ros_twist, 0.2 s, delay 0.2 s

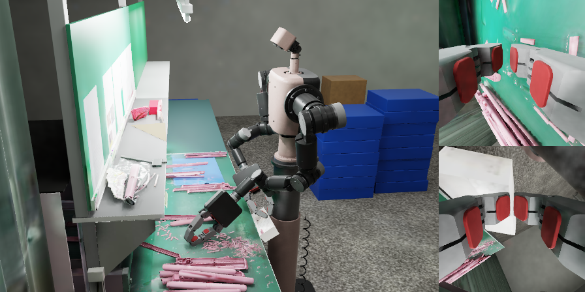R 108 88 15, -33 69 -65, -87 4 48, 9. L 494 269 18, 75 29 -59, -58 -12 -80, 22. Camera 533 1834 1027, -10 -93 -34, -99 11 0

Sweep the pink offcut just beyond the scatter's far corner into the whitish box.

right_twist: {linear: {x: 0.000, y: 0.000, z: 0.000}, angular: {x: 0.00, y: 0.00, z: 0.00}}
right_gripper: {position: 0.009}
left_twist: {linear: {x: 0.007, y: -0.018, z: -0.001}, angular: {x: 0.02, y: -0.04, z: -0.24}}
left_gripper: {position: 0.023}
